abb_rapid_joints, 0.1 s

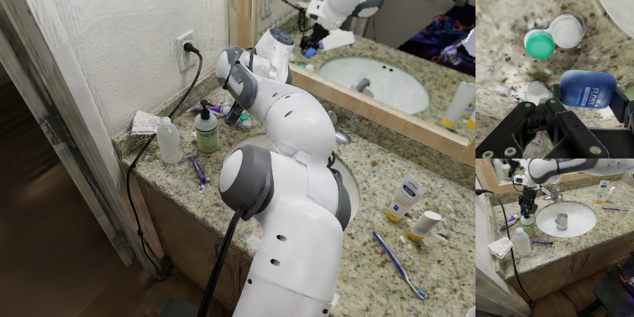R joints 8 64 34 -55 -8 121 -80, 697 436 53, -7 41 -91, -97 -24 -4, 54. Camera 3 -1 813, 55 33 -76, 51 -86 -1
MoveAbsJ [8.2,64.3,34.3,-54.6,-7.7,120.6,-79.6], vmax, fine, tool0;
g_MoveTo 53.7;

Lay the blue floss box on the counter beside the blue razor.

MoveAbsJ [7.8,63.4,34.4,-56.3,-7.7,121.1,-79.2], vmax, fine, tool0;
g_MoveTo 13.2;
